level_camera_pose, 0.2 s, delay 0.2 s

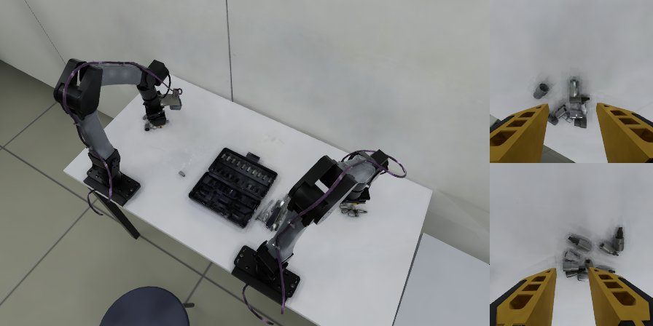R 337 999 463, 4 100 3, 100 -4 0, 39. L -333 992 823, 4 100 9, 27 7 -96, 59. Camera 1035, 0 85 52, 100 0 0
R584750366504600503600496500039 L417748456504600509527507404059

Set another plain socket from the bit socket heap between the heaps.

R583755365500600499600500500040 L416754454500600500527500404059
